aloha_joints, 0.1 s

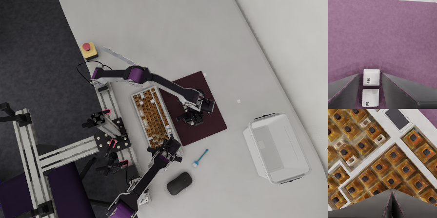R joints 31 78 27 -23 -5 -18, 188 -161 34, 17 21 -96, 77 -64 0, 0. L joints -39 143 113 -49 16 50, 373 -72 22, -2 -34 -94, -100 0 2, 24. Camera 149 -227 1201, 9 22 -97, 93 -36 0
[-0.682, 2.490, 1.965, -0.847, 0.282, 0.869, 0.26, 0.542, 1.366, 0.476, -0.406, -0.088, -0.315, 0.00]

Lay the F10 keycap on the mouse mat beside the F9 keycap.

[-0.682, 2.480, 1.983, -0.877, 0.282, 0.869, 0.32, 0.542, 1.366, 0.476, -0.406, -0.088, -0.315, 0.00]
